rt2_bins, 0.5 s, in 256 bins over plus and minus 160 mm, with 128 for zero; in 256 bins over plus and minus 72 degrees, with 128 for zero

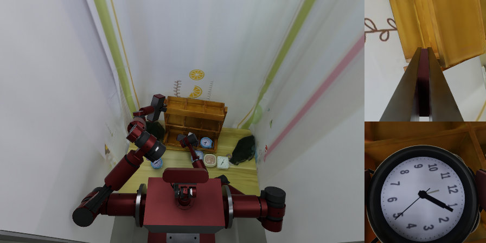R 582 -59 58, 58 -22 -78, -34 -94 1, 86. L 626 127 411, 69 -40 -60, -52 31 -80, 0. Camera -183 18 1401, 57 -1 -82, 1 -100 2

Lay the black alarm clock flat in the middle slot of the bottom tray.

0 128 127 121 128 128 128 130 128 128 128 128 128 128 255
